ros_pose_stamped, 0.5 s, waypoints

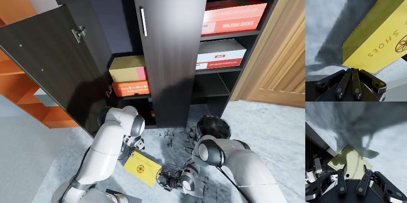R 246 128 60, 10 86 -49, -80 -22 -55, 62. L 357 435 87, -42 34 -84, -86 -44 25, 0. Camera 48 2 1218, 64 25 -73, 24 -96 -12
right_pose: {position: {x: 0.2463, y: 0.1276, z: 0.0599}, orientation: {x: -0.758, y: 0.414, z: 0.189, w: 0.467}}
right_gripper: {position: 0.0617}
left_pose: {position: {x: 0.3570, y: 0.4348, z: 0.0869}, orientation: {x: -0.802, y: 0.528, z: 0.278, w: 0.027}}
left_gripper: {position: 0.0003}

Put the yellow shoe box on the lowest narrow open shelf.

right_pose: {position: {x: 0.2948, y: 0.1110, z: 0.0689}, orientation: {x: -0.735, y: 0.435, z: 0.187, w: 0.486}}
right_gripper: {position: 0.0621}
left_pose: {position: {x: 0.3646, y: 0.3713, z: 0.0829}, orientation: {x: -0.839, y: 0.478, z: 0.260, w: -0.013}}
left_gripper: {position: 0.0000}
